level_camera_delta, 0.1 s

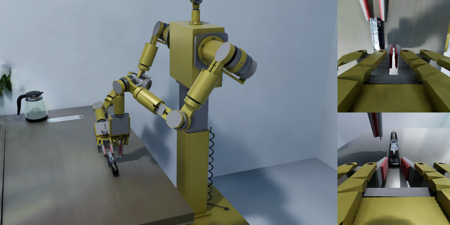R -302 855 1755, 27 40 -87, -96 0 -29, 28. L -233 814 1682, -5 98 18, 96 0 29, 4. Base. Camera 872, 0 34 94, 100 0 0

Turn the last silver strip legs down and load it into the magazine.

R500500500500500500488 L502502501500500500496 B500500500
